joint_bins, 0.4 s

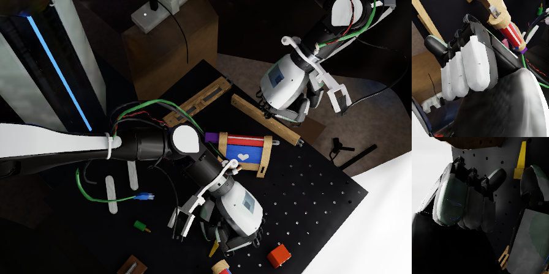R joints -22 -104 93 -79 -48 -9, 555 -59 23, 3 -13 -99, -98 -20 -1, 20, tips 38 95 69, 39 49 73, 23 75 4, 40 72 -8, 55 70 -19. L joints 7 -73 111 134 -91 16, 506 246 110, 17 34 -93, -38 -84 -38, 22, tips 18 -96 81, 18 -48 81, 14 -73 18, 31 -73 7, 48 -74 -3. Camera 647 -201 913, -28 30 -91, 73 68 0

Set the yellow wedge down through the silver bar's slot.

124 124 133 124 130 133 52 128 128 128 128 128 128 128 128 128 128 128 128 128 128 128 128 128 128 128 128 128 72 128 128 128 128 128 128 128 128 128 128 128 128 128 128 128
